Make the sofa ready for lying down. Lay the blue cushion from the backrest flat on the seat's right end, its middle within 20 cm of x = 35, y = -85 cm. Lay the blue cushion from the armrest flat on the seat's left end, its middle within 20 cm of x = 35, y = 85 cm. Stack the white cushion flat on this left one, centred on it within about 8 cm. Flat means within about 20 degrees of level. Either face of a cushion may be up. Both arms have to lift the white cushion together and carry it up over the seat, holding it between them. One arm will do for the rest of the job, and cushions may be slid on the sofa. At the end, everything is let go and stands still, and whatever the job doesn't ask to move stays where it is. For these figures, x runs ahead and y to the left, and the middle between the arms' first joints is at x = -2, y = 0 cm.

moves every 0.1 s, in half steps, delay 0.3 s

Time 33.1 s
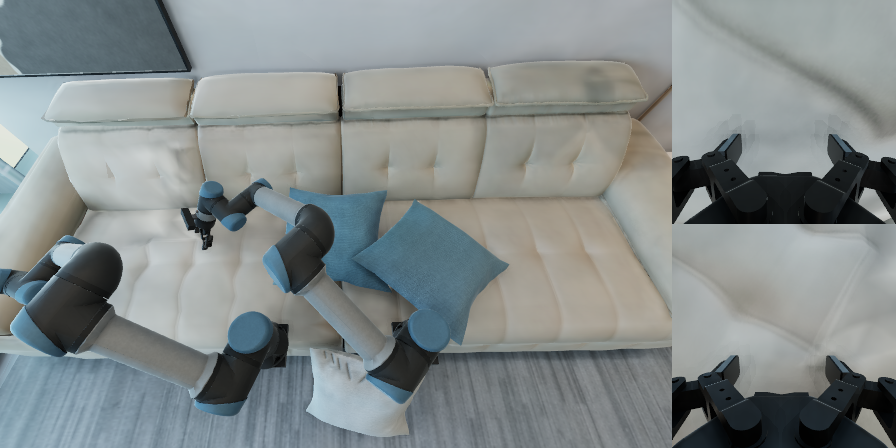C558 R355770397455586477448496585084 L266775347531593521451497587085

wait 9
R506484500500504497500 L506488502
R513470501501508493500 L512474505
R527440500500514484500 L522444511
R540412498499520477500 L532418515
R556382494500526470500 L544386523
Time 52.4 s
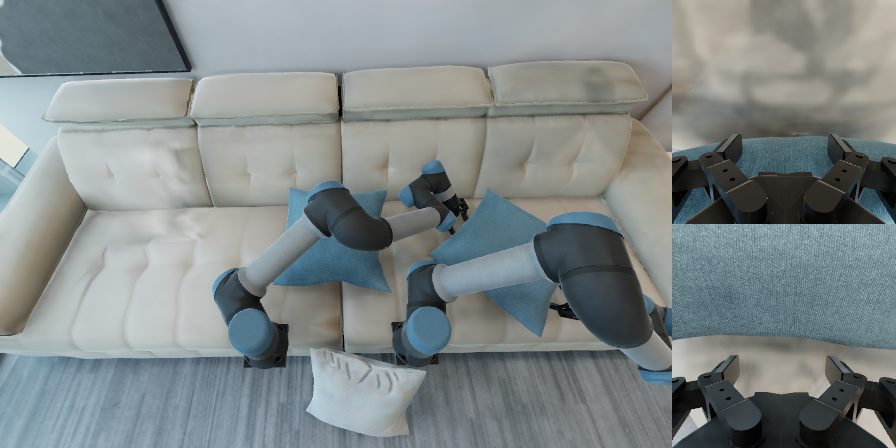C558 R691768336454573551571496570084 L625763404550573454569499572085

R496496510 L507498493
R496496510 L507498493
R496490510 L507494493
R495486512 L507490493
R495478512 L507480493
R495470512 L507470493
R495446514 L505446494
R495426517 L505420497
R493406523501496501500 L500396500
R492392530 L495380503501498499500
R490398529 L493386505
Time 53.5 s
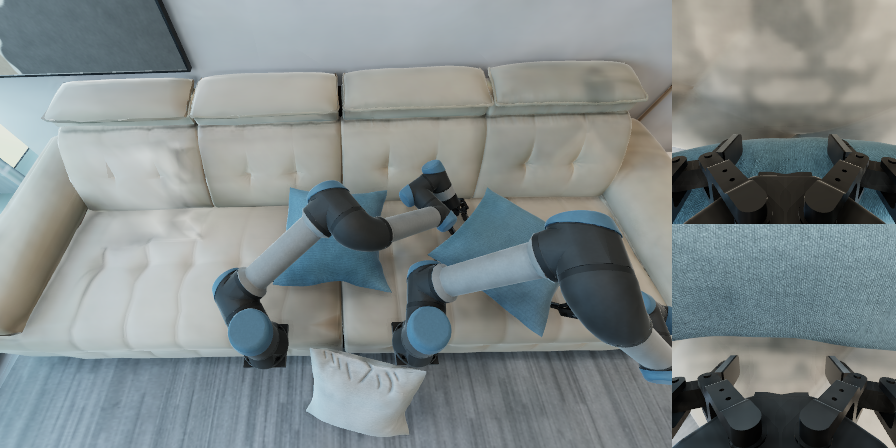C558 R691764337454573551571496570084 L625761404549573453569499572085

R490408529501494501500 L493396505
R492434525 L496422502
R493454520 L500444500
R494472516 L503460497
R494482513 L505470497
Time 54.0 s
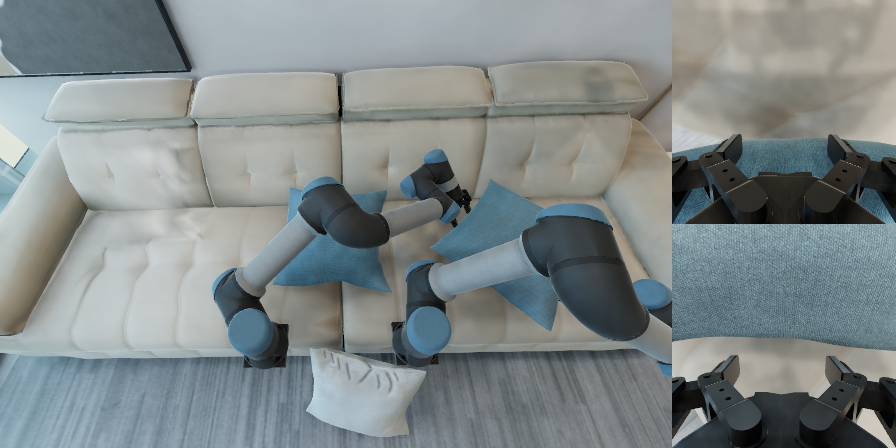C558 R691751339453573550570496571084 L624748405549574454568500573085

R495486512 L505474497
R495488512 L505478497
R496490510 L507478495
R495490509 L507478495
R495490509 L507478495
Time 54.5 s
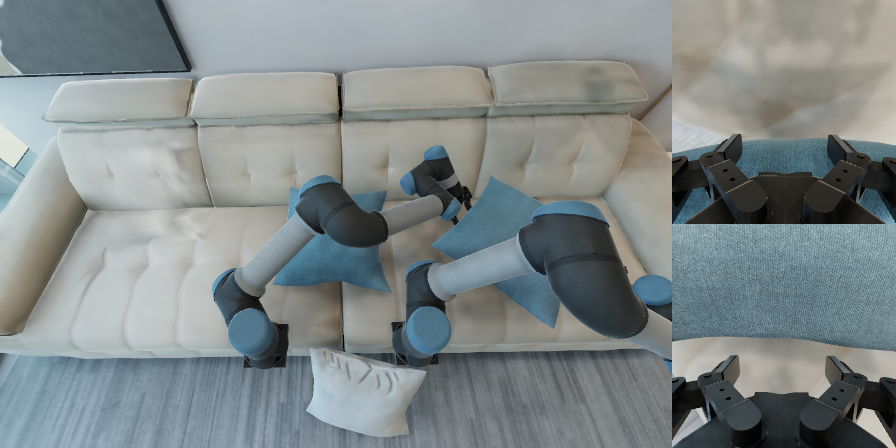C558 R690748340452572550569496572084 L623746406549574454568500573085

R492476515 L501464499501500496500
R490462520500496500500 L497450500501498496500
R485432532500494500500 L485420505501494496500
R480404544500490500500 L474394512501492496500
R470374564500486500500 L453364517501488496500
R460350579500482500500 L436342524503484497500
R445340596501478499500 L413332530503480497500
R434334608501474499500 L394326532503476497500
R418338617501470499500 L377332533501474496500
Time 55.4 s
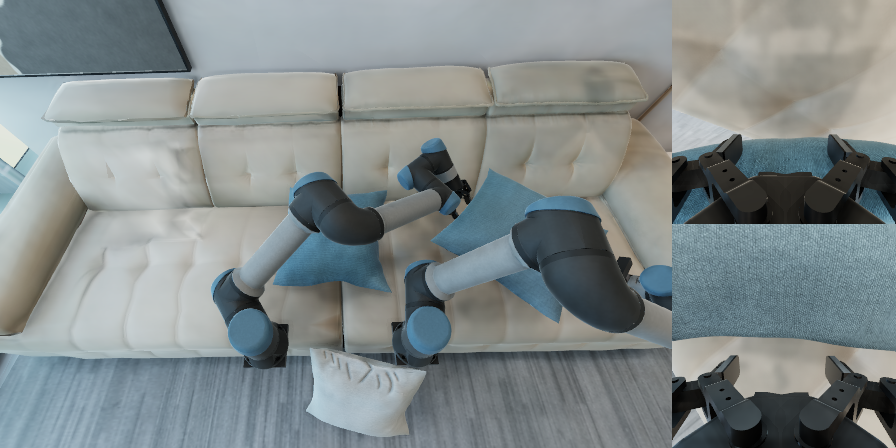C558 R688737345451572548567496575084 L619734408552573457565499576085

R406344625501468499500 L362340533501472496500
R392356629501468499500 L347352531501470496500
R381366629501466499500 L339364528501470496500
R368380629501466499500 L327378524503468497500
R358390628501466499500 L320390520503468497500
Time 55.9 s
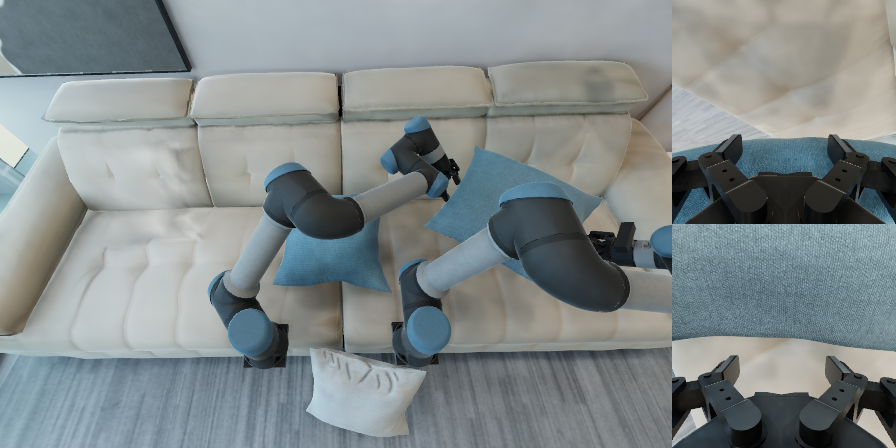C558 R679714361445573541556495583084 L601711414558573464554498584085

R346406623501466499500 L312404513503468497500
R334416618501466499500 L307416511503468497500
R325430610501466499500 L302430504503470497500
R318442603501468499500 L299442498503470497500
R310454594500468500500 L296454493503472497500
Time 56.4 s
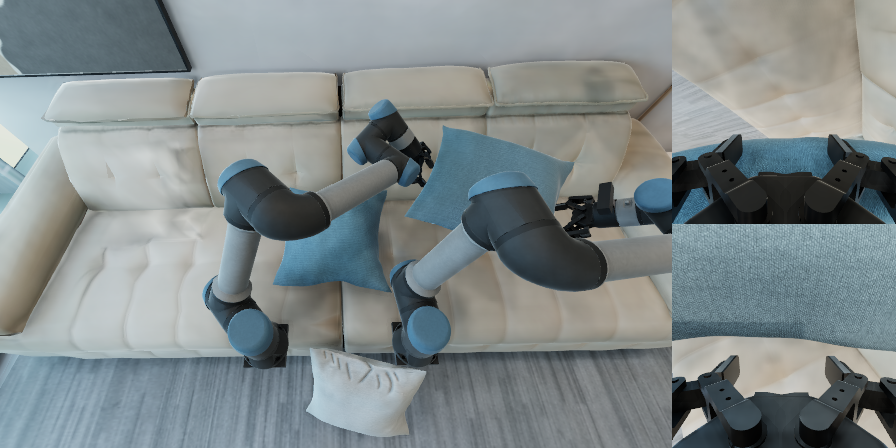C558 R660699379439573532541494591084 L574696418563573475539498592085

R303464587500470500500 L294462489503472497500
R298474578499470501500 L292472485500474497500
R293482571499472501500 L292478482500474497500
R291490564499472501500 L293486477500476497500
R288496559499474501500 L294492473501476499500
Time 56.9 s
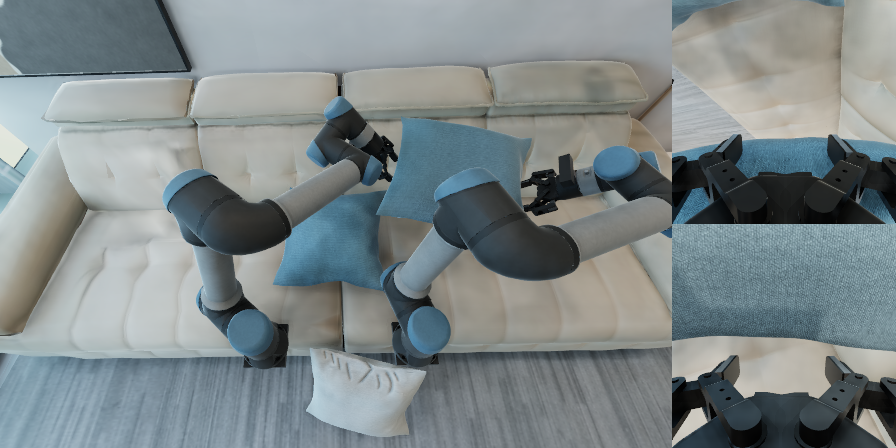C558 R634693393436573522526494596084 L543689418566573485524497597085

R286500552499474501500 L294498470501478499500
R285504547499476501500 L294502467501478499500
R283510543499476501500 L294506465500480497500
R283514538499478501500 L295508463500480497500
R280516532499478501500 L296512462500480497500
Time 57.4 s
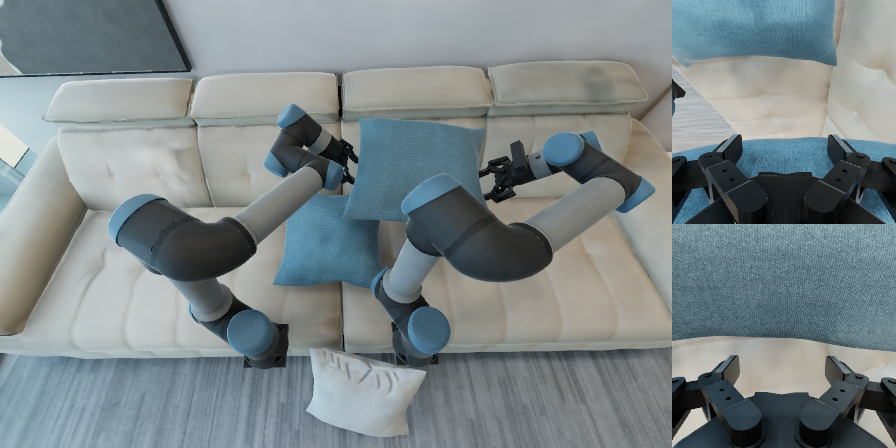C558 R605693402433573513513495599084 L511689416568573494511498599085

R279520527500478500500 L298514460500480497500
R279522521500480500500 L298518457500482500500
R279524518500480500500 L299520456500482500500
R278524512499480501500 L299520453500484500500
R277526508499482501500 L300522452500484497500
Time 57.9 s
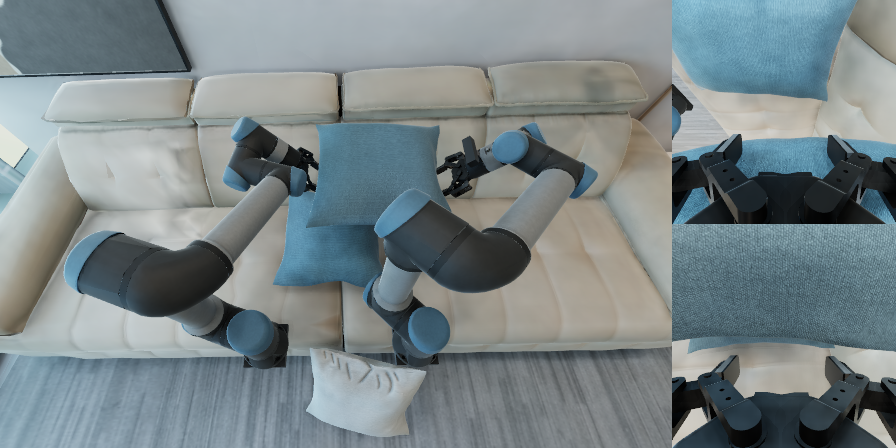C558 R574696408432573505503496600084 L480692411568573501500499600085

R276526503499482501500 L301522450500486497500
R276528497499484501500 L301524450500486497500
R278526491499484501500 L303524449501488499500
R278526485499486501500 L304522447501488499500
R281526480500486503500 L304522444501488499500
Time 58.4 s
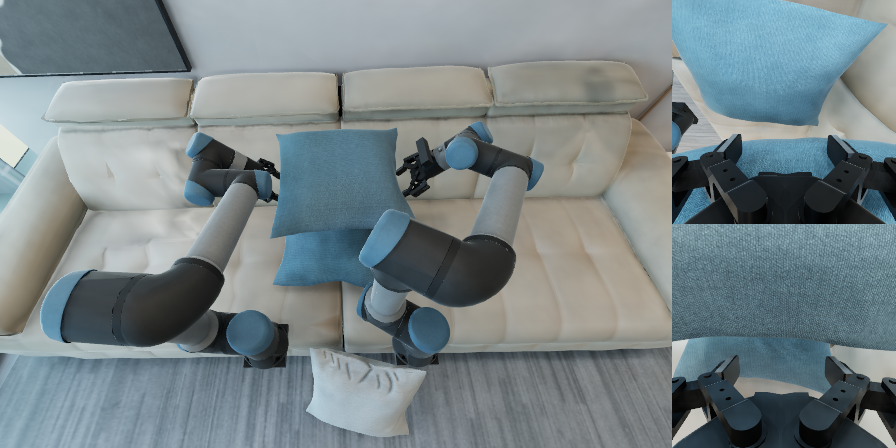C558 R543701410432573498494496600084 L449696404567574506491500600085

R282526475500486503500 L305522443503490497500
R281526470500488503500 L305524443503490497500
R281526467500488503500 L306524441503490500500
R284528464501488501500 L306526438503490500500
R284528461501488501500 L306528438503492500500
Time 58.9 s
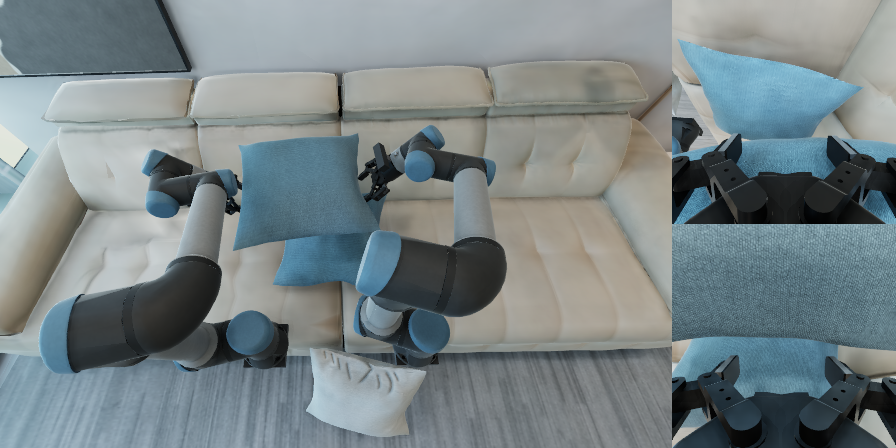C558 R512705409432573493487497599084 L419701396567574510485500599085

R285530460501488501500 L308530437503492500500
R285530457500488503500 L307532434501492499500
R283532458500488503500 L309534433501490499500
R283534458500488503500 L309536433501490499500
R284536461500486503500 L310540431501488499500
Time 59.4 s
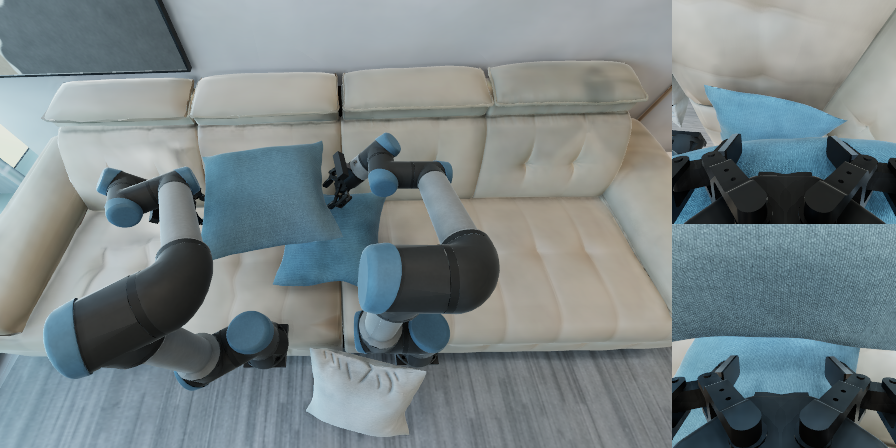C558 R482710405433573490482496598084 L389706387566574514480499598085

R284538464500486503500 L310542431501488499500
R283538468501484501500 L310546431501486499500
R281540473501482501500 L310548431501486499500
R282544475501482501500 L312552432501484499500
R281546480501480501500 L313554434501482499500
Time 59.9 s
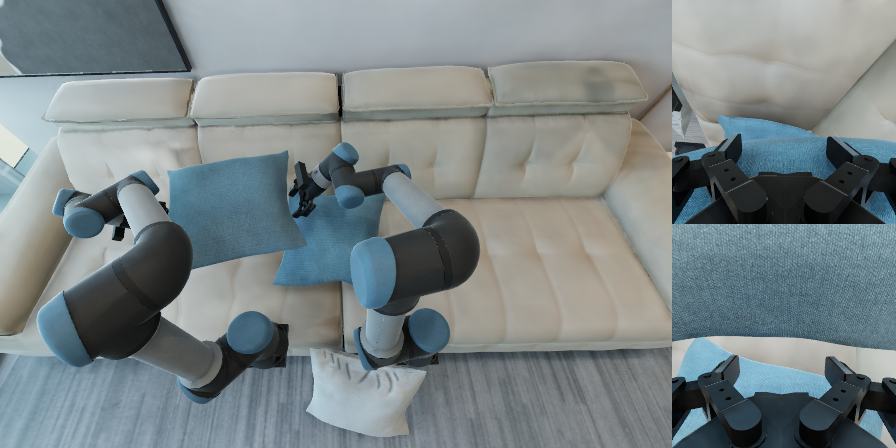C558 R452717400433573486476497597084 L360712378565573518474499597085

R282550481501480501500 L316558434501482499500
R282554484501480501500 L317562435501482499500
R284558485501480501500 L322566436501482499500
R285562486501480501500 L323570437501482499500
R290568488501480501500 L326578440500482500500
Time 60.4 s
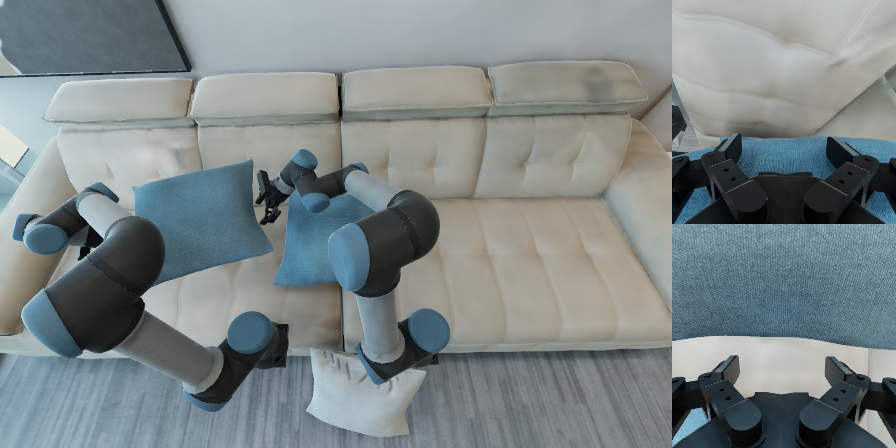C558 R421725399435573480468497595084 L332720368564573525466498594085

R291574489501480501500 L329582443500482500500
R294582489501480501500 L335590445500482500500
R298590487501480501500 L338598448500482500500
R306598487500482500500 L345606452500484500500
R315606486499482501500 L351614454500486500500
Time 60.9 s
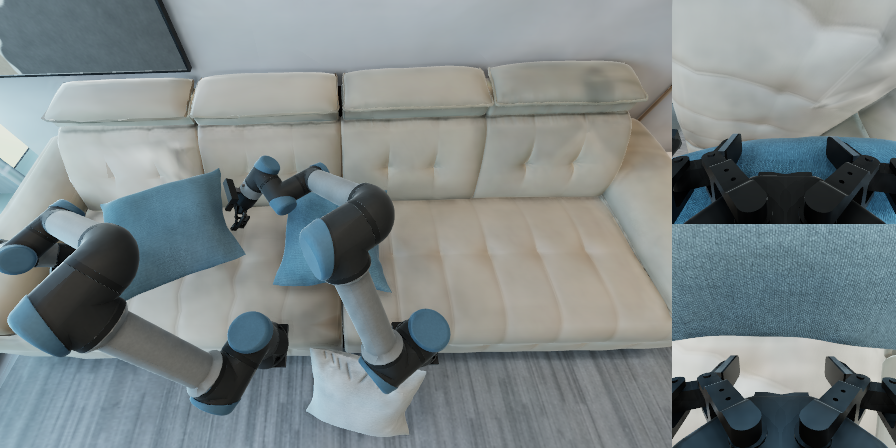C558 R391736399437573475459497591084 L305731359561573531457498590085

R332612485499484501500 L366618462500488500500
R349616484500486503500 L377622467500490500500
R374610482500490503500 L401614474500492500500
R395602482500492503500 L419606480
R422580482 L441586485
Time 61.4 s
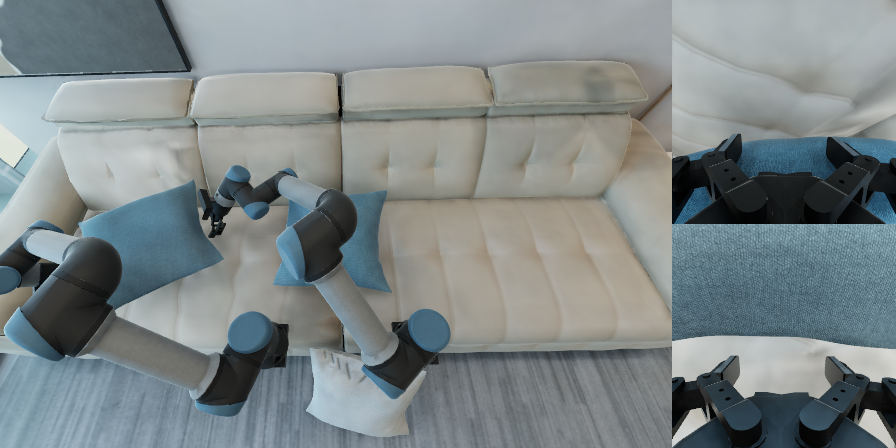C558 R365753399440573469452497587084 L283748353558573536450498586085

R442560484 L458566490
R458540484 L473546495
R469524483 L481532497
R476512484 L489520498
R481504486 L494512498
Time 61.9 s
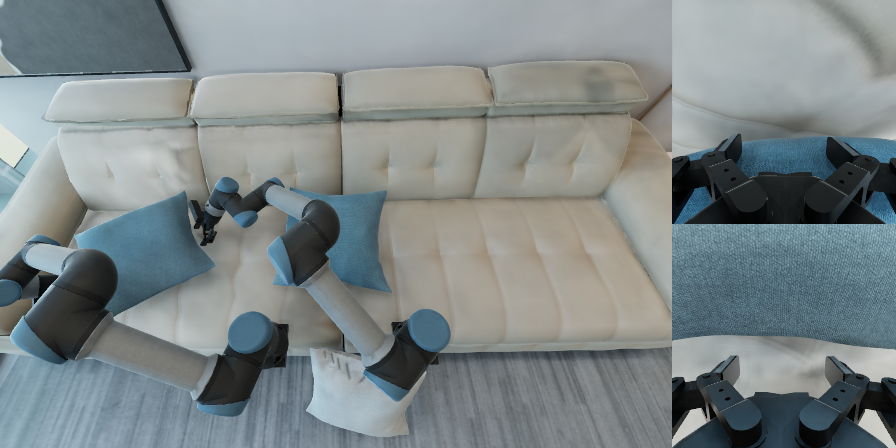C558 R354767398440573468449497586084 L273761350557573537448498585085

R485498487 L499506499
R485494487
R488492487
R488490487
R488490487
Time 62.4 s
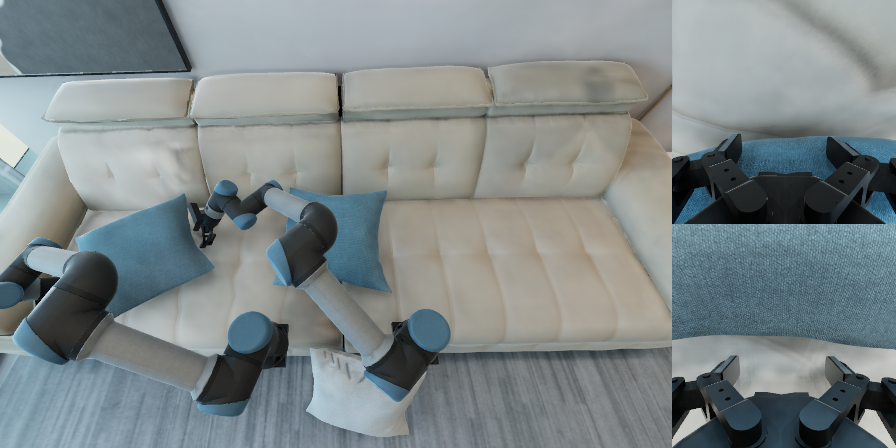C558 R352769398440573467449497586084 L271764350557573537448498585085

R488490487
R488492487 L500502497
R489494488 L500504497
R494498489 L497508497
R495502490 L494512495
R502504494 L488512492
R508506499 L484512488
R519502506 L478508483
R526496513 L472504478
R538480520 L463494473
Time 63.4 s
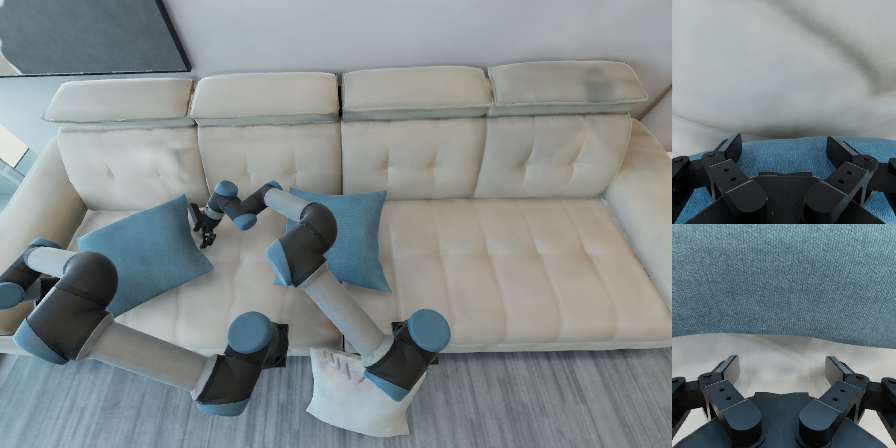C558 R352770398440573467449497586084 L270765350558573537448498585085

R546464527 L456486469
R556438533502504494500 L451470462
R563416540503506487500 L446458458
R575390542507514471500 L450444451499494501500
R585370543510520458500 L453434445499492501500
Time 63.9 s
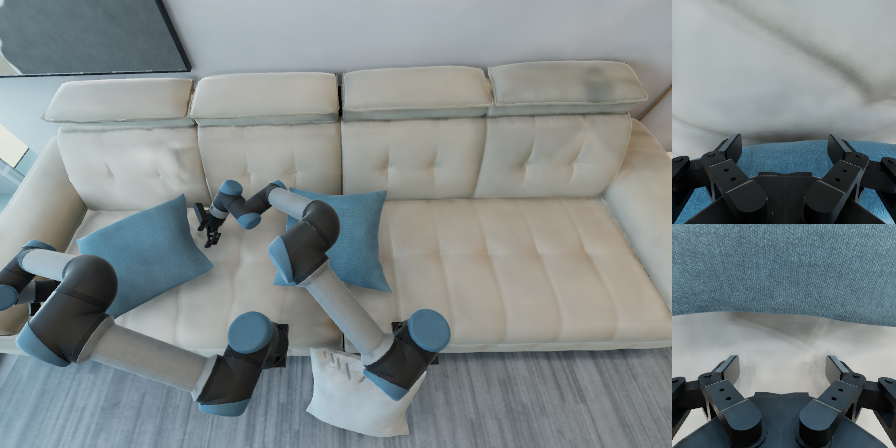C558 R358770400440573467449497586084 L266764347558573537448498585085

R606366535515528441500 L463428436496486502500
R625366528518534425500 L470424431495482503500
R653386515522540415500 L480424426493480505500
R673402503524544406500 L485418423495476506500
R692420494525544402500 L489416421495476506500
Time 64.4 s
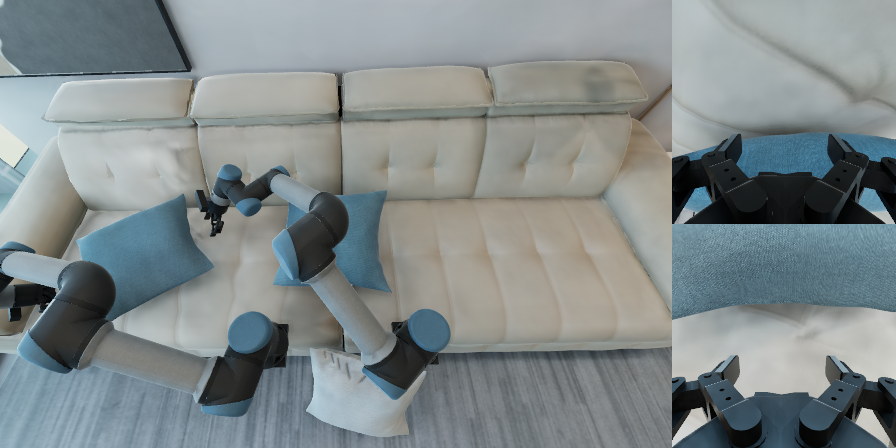C558 R370754407453585475457503590084 L259756340556573538445499583085

R706434487526546401500 L492416421495474506500
R713442482528546399500 L493420427495476506500
R714448481528544399500 L494424431495478506500
R701452480527542406500 L495436442495482506500
R687454481524538412500 L496446454496484504500
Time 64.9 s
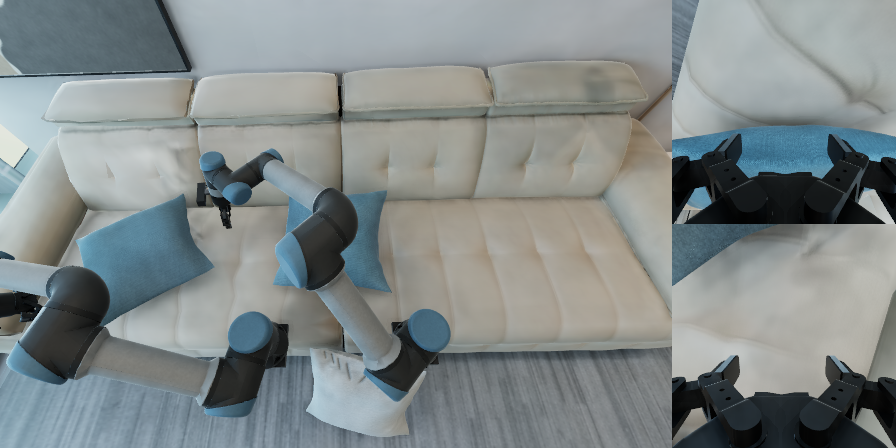C558 R398744407497600492482508598084 L257745330550576542435500576085

R651460484520530429500 L498462466497490503500
R621466487516524442500 L497474476499494504500
R579472489512516462500 L498482485
R548478491507510477500 L499486489
R524482494505504488500 L499488492
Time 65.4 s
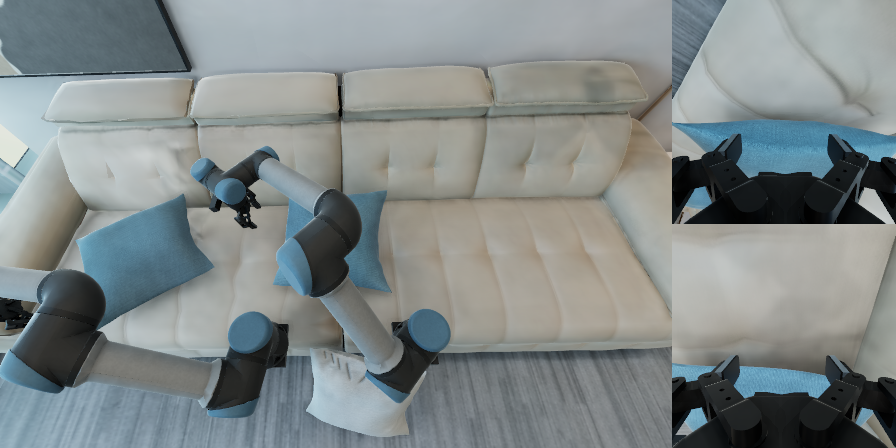C558 R426739405541591499504499600084 L257738323545577544429501571085

R511486496 L499490492
R503488497 L498490493
R500488497 L500494494
R500490497 L500496497
R499492499
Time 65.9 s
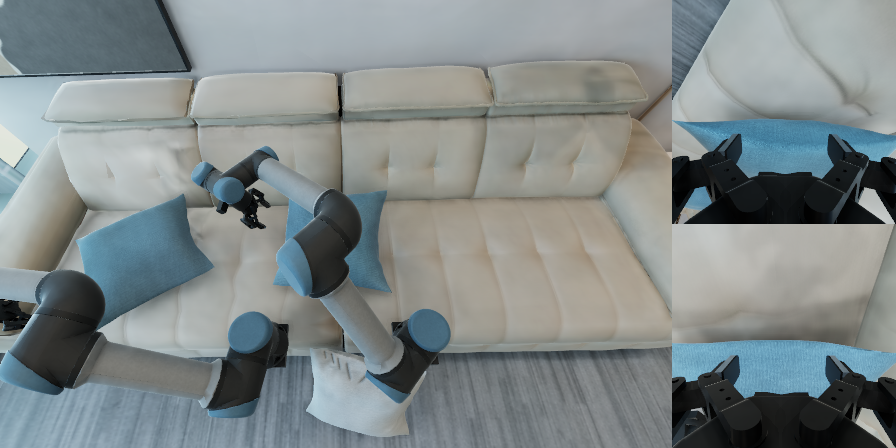C558 R432737404550587500508496600084 L257737322544578545429500570085

R499496499
hold
hold
hold
hold
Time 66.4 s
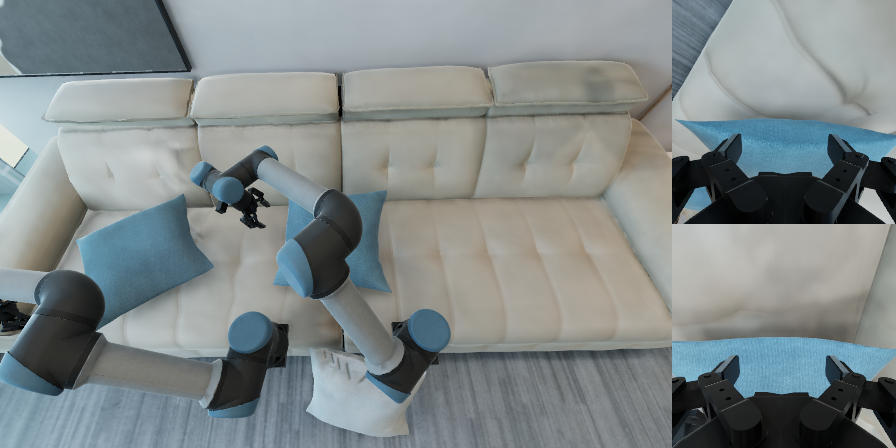C558 R432736404550587500507495600084 L257736322543578545429499570085

hold
R500514500500500503500 L507502493496496499500
R499528501500500506500 L512500484493492499500
R497554500501500511500 L526498464486482498500
R497578500500500516500 L538494445480474498500
R496604499500502521500 L552490423472464499500
R496626499499502526500 L564488407464458498500
R503632500500502527500 L573486393459452498500
R508632499500502527500 L577486386457448497500
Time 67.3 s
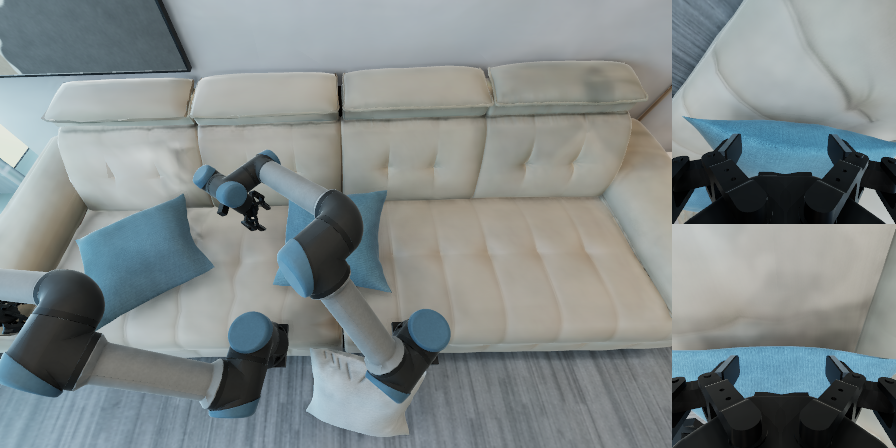C558 R432743403546589501507496600084 L260736318541581543424505565085

R526612501500500524500 L580486382456446498500
R540594500501500520500 L582486380456446498500
R561566500501500514500 L583486379456446498500
R579544501501500508500 L583486379456446498500
R603528501 L586488378457446497500
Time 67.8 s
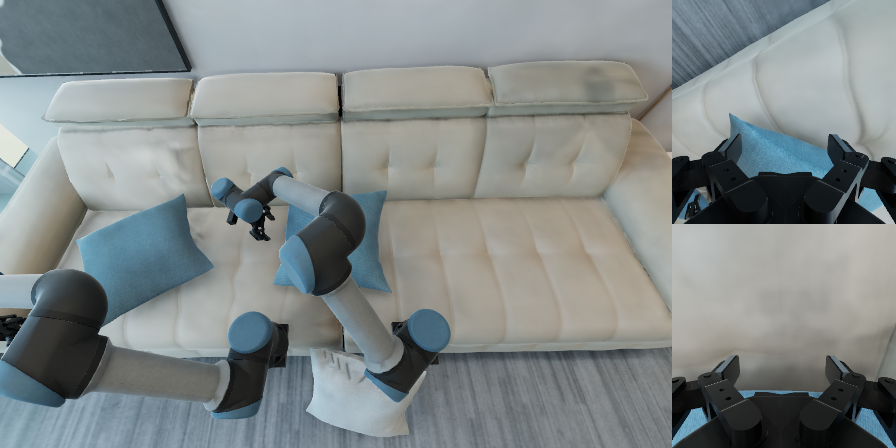C558 R433762403534594500509497600084 L271735302532588534410517541085

R626516499 L587490380457448497500
R657508497 L590498382466450494500
R683504496 L595504386471454493500
R708502494 L599514390482458490500
R726502492 L604520394489460488500
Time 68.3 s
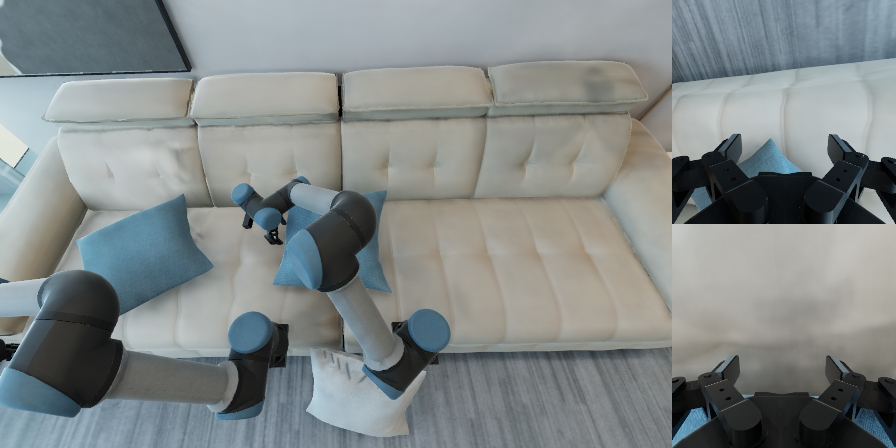C558 R446767402530595500509497600084 L284733284526594521404525511085

R739500489500500497500 L607528397495462485500
R746500488 L608532398498464485500
R747500486 L610534400500464484500
R750500486 L611534401503466484500
R750500486 L613536402503466484500
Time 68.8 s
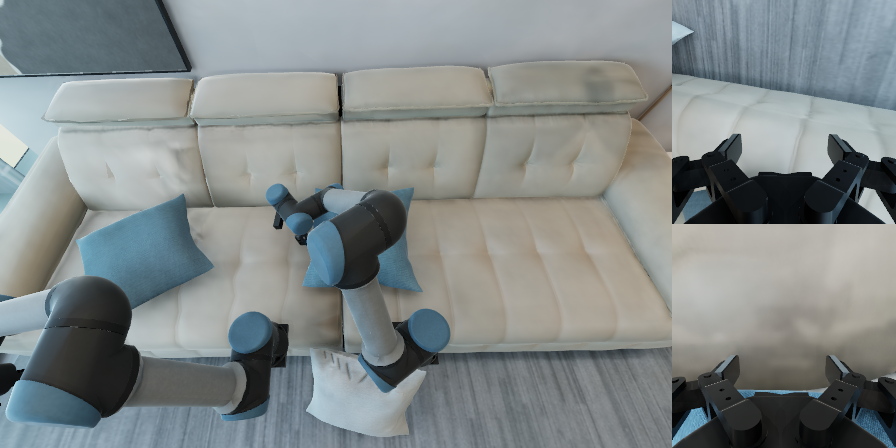C558 R478768401530595500508497600084 L299736268528594520406531488085

R751500484500500497500 L612536404503466484500
R750500483 L612536404503466484500
R750498483 L612536404503466484500
R750498483501502496500 L612536404503464484500
R750500483 L612536404503464484500
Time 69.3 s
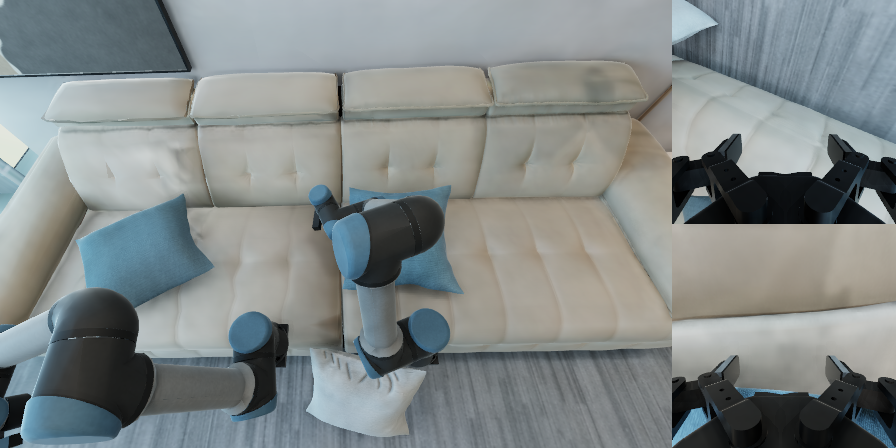C558 R515768400531595500508497600084 L315741253532591526412539472085

R750500483500502494500 L612536404505464483500
R750500483 L613536405505466483500
R750500483500500494500 L615538406505466483500
R751500482500500494500 L616542411504466480500
R751498482500500494500 L620548419504466477500
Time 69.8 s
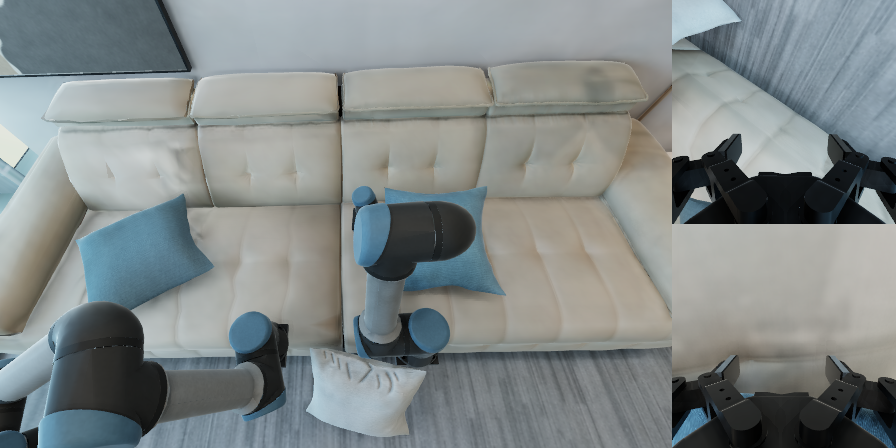C558 R552768398532595500509497600084 L331747238534588534422546458085

R751498482500500494500 L621552426504466474500
R751498482500500494500 L625558434502468470500
R751500482500500494500 L627562441502468467500
R751502482498500493500 L630566447502470464500
R751502482498500493500 L630568449503470463500
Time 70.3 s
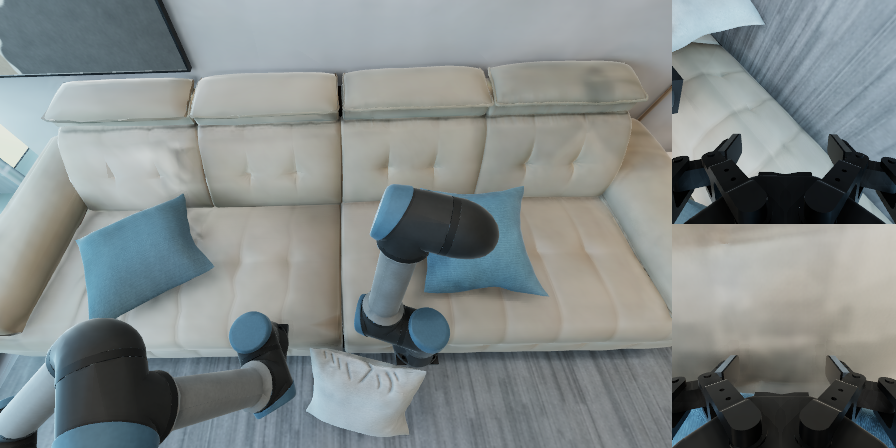C558 R589767396535594501508496600084 L349753226537583541436555446085

R751502482500500494500 L632570451503470463500
R750502483500500494500 L630570452503470463500
R733502484 L623564457502472464500
R719502485500500494500 L614560462502474467500
R679502487 L594550469503478473500
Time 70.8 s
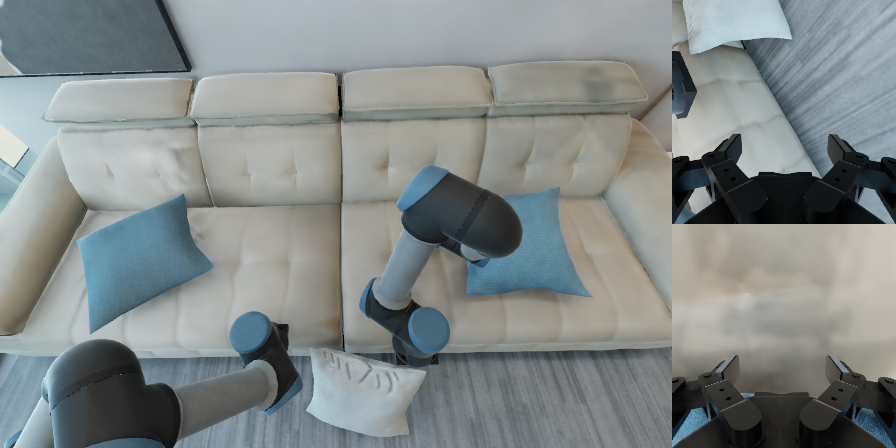C558 R626767394537593500508496600084 L367762217544576549456565439085

R645502490 L575540475501482477500
R599502491 L551528484500488484500
R562502493 L532518491501492490500
R535502496 L518510495500496494500
R520502499 L510506498
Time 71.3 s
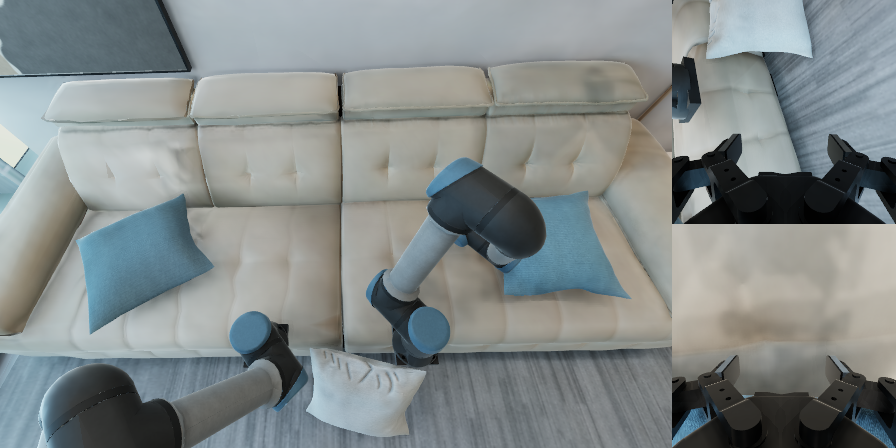C558 R653767392539592500508496600084 L382770212548569555473571435085

R511502499 L507506498
R508502499 L504504498
R504502498 L503504500
hold
hold
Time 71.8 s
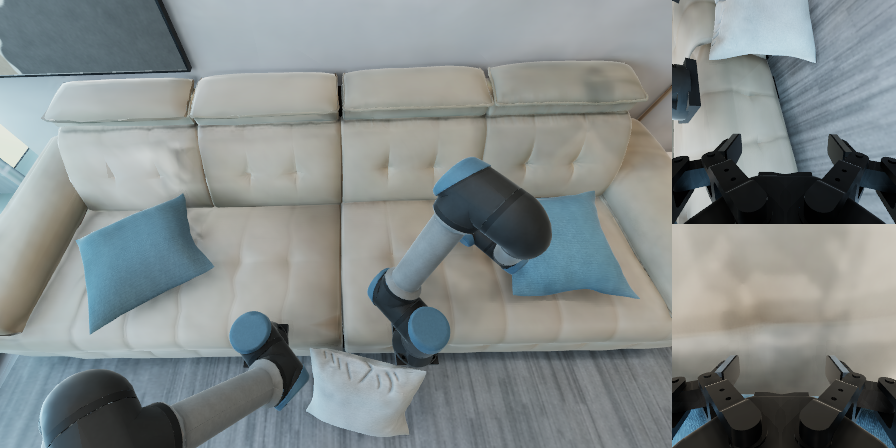C558 R657767392540592500508496600084 L384771212549568555476571434085

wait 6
R486490501 L506506505501500499500
R475482502 L513512512503502497500
R446462501 L528528522505502494500
R423446499 L542542534507504493500
R389426496499494501500 L558558546509504490500
R363410492497490503500 L570570557510506485500
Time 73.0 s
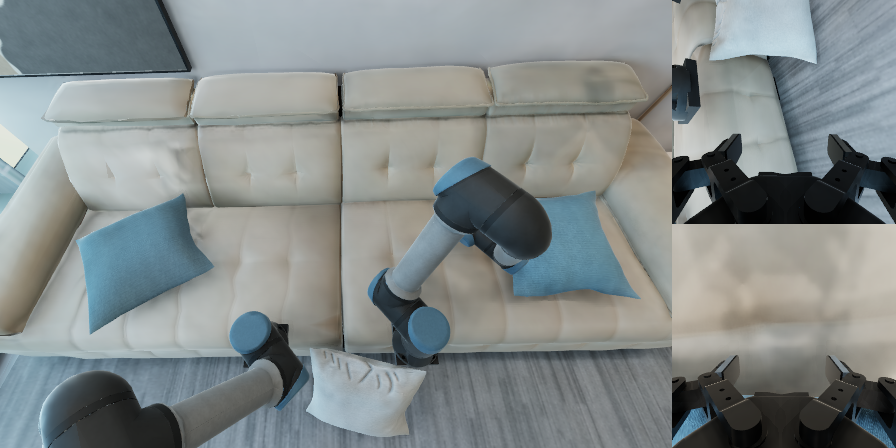C558 R656766392540592500508496600084 L385772212550567556476572435085

R338398485496482507500 L579580565512506484500
R320392477494474510500 L585586570513506482500
R305388470491466513500 L588588572514508481500
R294388465488460516500 L590588574514508481500
R288388462487454518500 L590588574514508481500
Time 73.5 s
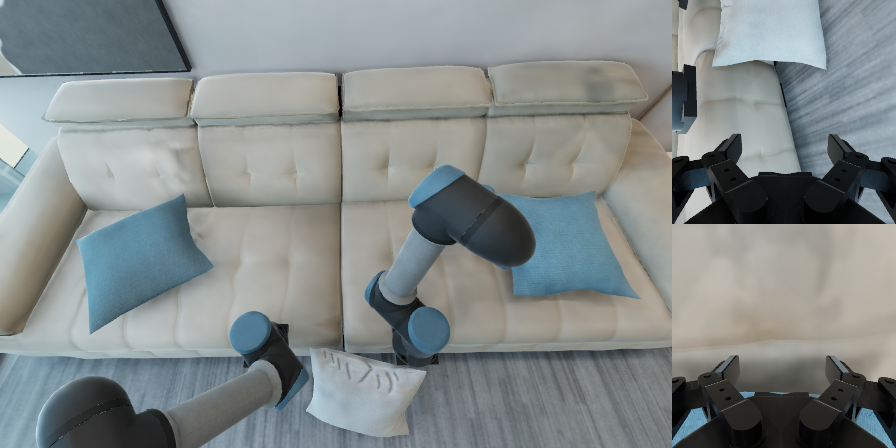C558 R637754391538592501503497600084 L395782220555561558480577439085

R283388458488452519500 L590588574514508481500
R282388457487450521500 L590590574514508481500
R280388456487450521500 L590590574514508481500
R282388454487450521500 L591590575514508481500
R282386454487448521500 L591590575514508481500
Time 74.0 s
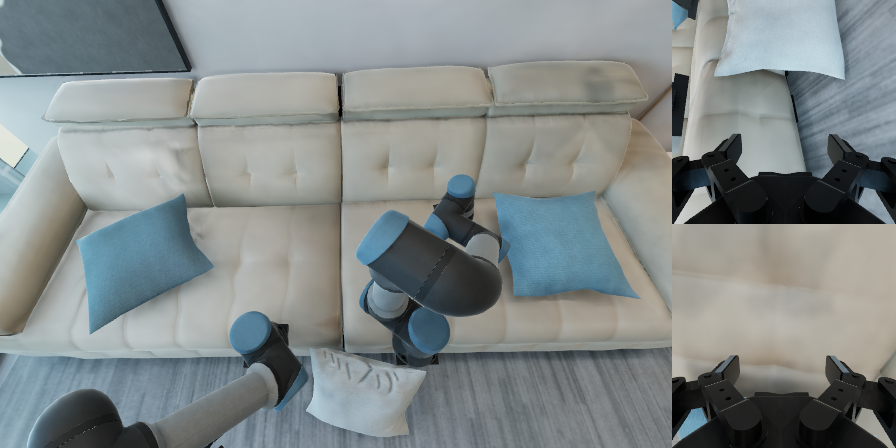C558 R607737386529596503482503598084 L408795231562550560486582445085

R282384454487448521500 L591588575513506482500
R283384453487448521500 L590588574513506482500
R284390445488444519500 L591588572512506481500
R285394438490440520500 L589588571512508481500
R285408423493430520500 L585582567512508481500
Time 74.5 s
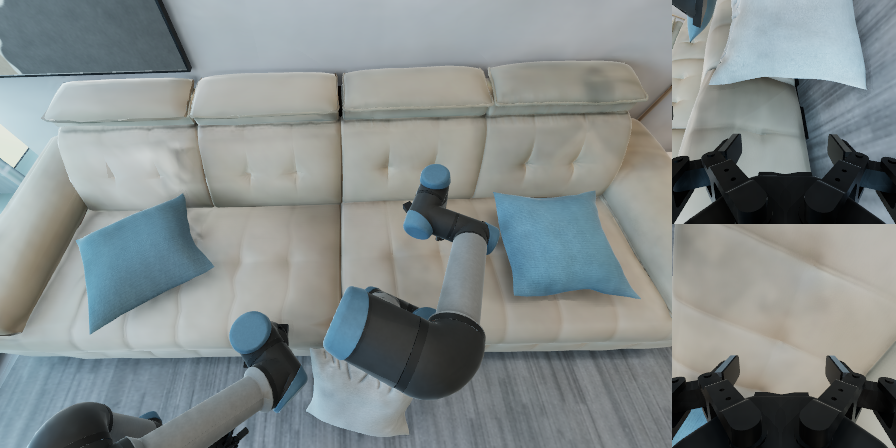C558 R574721380518598503456506590084 L421809242569540561492587452085

R286418410494422522500 L578576563512506484500
R287430397497414524500 L564562551510506485500
R289438386500408524500 L551550542508504488500
R290446378500404524500 L534532528507504493500
R291450374502400525500 L519520517
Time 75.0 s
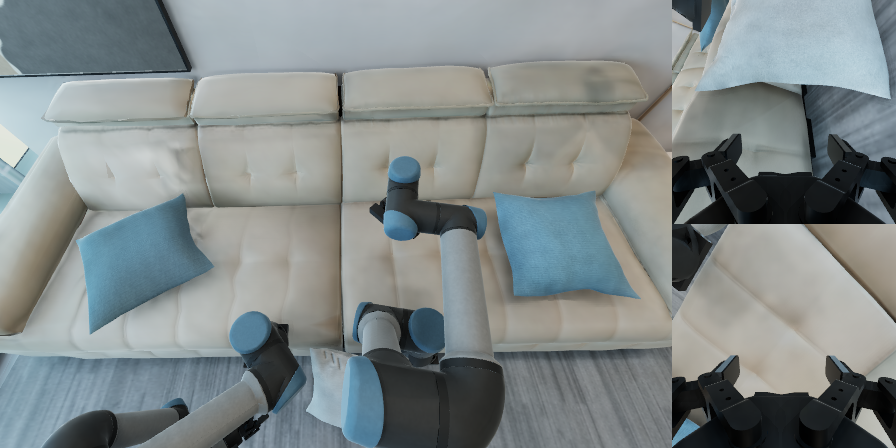C558 R542707370507600502428503569084 L434821252574529561499590457085

R300454366504398522500 L509512508
R311456360506398521500 L503506503
R340464348511398515500
R367470337515396510500
R404480325523396504500
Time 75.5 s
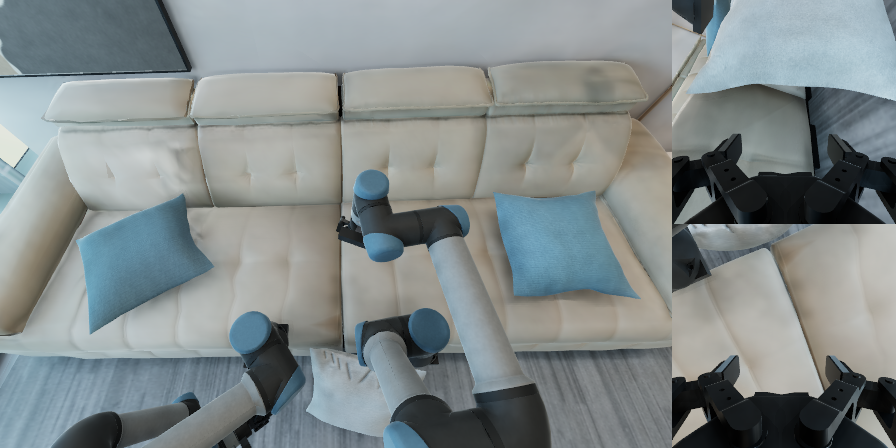C558 R511700352493600503404492525084 L438825255575525561502591460085

R433486313528396501500
R458494303532396497500
R473498298537396495500
R487504297538398493500
R496510299539400492500
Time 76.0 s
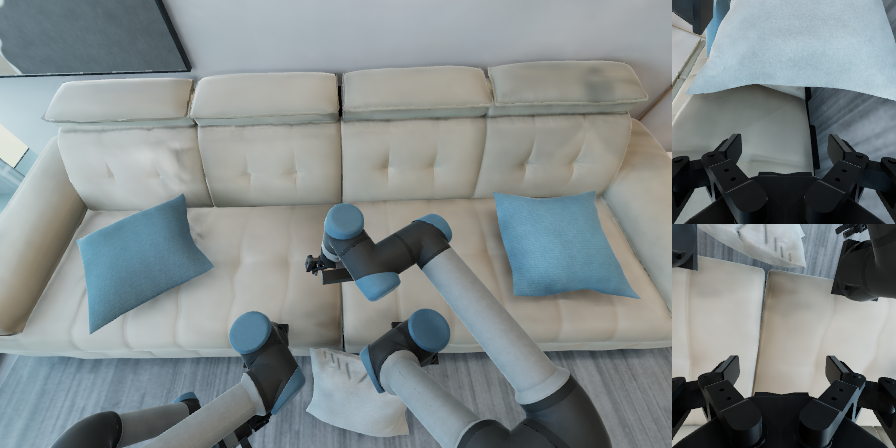C558 R493697327487599507405489472084 L438825255576525560501592460085

R515524305536408492500
R531536311535414491500
R557556321532424491500
R576570329529432491500
R595584338526440491500
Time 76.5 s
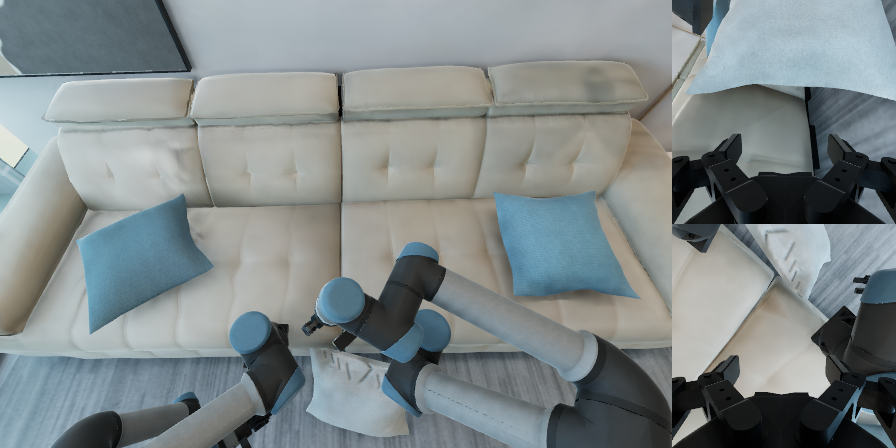C558 R492698297484597519431503428084 L438825255576525560501592460085

R608594344525446490500
R615600348523450489500
R620606349523452489500
R621608351523452489500
R623610352523452489500
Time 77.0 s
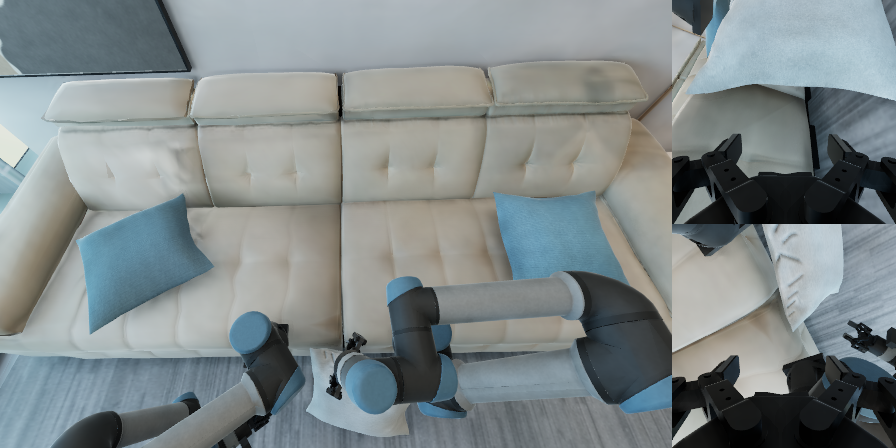C558 R504710272482595527459517411084 L438825255576525560501592460085

R627614359519456490500
R632618366518462492500
R641628379514470493500
R650638390512478495500
R660646404508486497500
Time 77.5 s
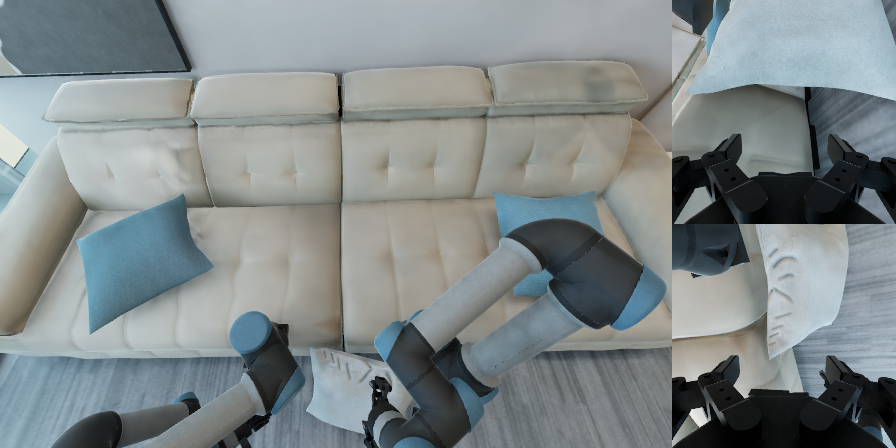C558 R522726249480593532482529406084 L438825255576525560501592460085

R666654415505490497500
R671658421503494500500
R672662425
R673664428
R674664430
